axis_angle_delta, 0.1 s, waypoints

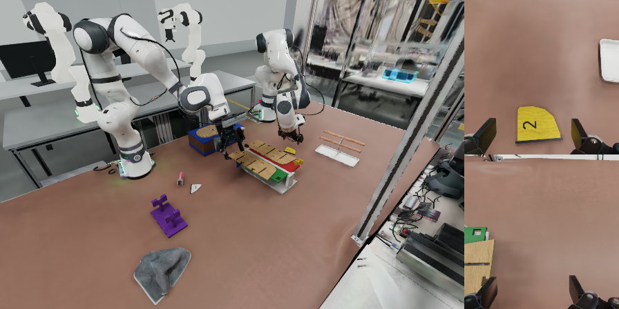R 474 -226 240, 48 3 -88, 7 -100 1, 84. L 410 291 78, -13 54 -83, 97 25 1, 85. Camera 1050 -716 775, -63 52 -58, 64 77 0

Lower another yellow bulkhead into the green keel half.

right position: -1.1 -1.0 0.2; rotation: 0.52 0.40 0.76 0.7; gripper: 8.5
left position: 0.7 -0.9 -5.0; rotation: -0.43 0.02 0.90 4.5
